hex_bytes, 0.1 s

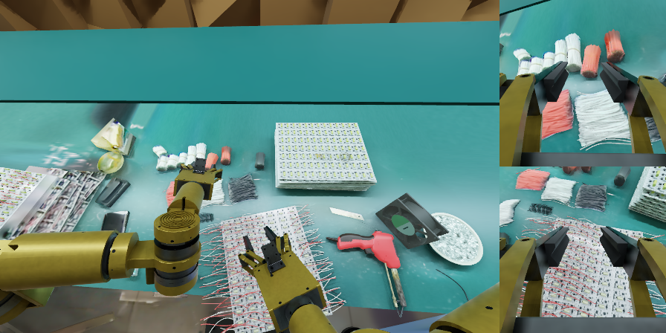R -4 516 118, -26 74 61, 92 0 39, 44. L -174 542 347, -15 69 71, 97 25 -4, 47. Camera 626, -4 84 53, 100 4 0

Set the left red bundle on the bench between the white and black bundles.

8008008008008008007E07F97E681980080080078A
